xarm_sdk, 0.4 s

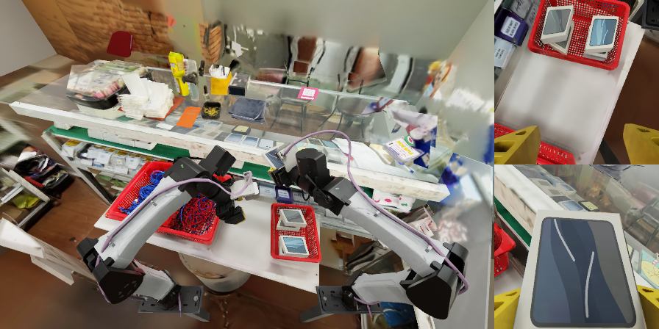R 354 -78 331, 83 35 -44, 49 -84 25, 70. L 205 66 295, 6 -53 -85, -98 -17 3, 61. Camera -111 41 858, 66 1 -75, 0 -100 0
right.set_servo_cartesian([354.4, -78.0, 330.5, 149.9, -59.7, 56.8])
right.set_gripper_position(629)
left.set_servo_cartesian([205.5, 65.8, 294.8, 177.8, -32.0, -79.0])
left.set_gripper_position(553)

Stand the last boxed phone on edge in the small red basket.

right.set_servo_cartesian([298.7, -44.7, 296.7, 105.9, -46.8, 121.6])
right.set_gripper_position(491)
left.set_servo_cartesian([202.1, 84.6, 310.5, 180.0, -31.7, -80.1])
left.set_gripper_position(543)
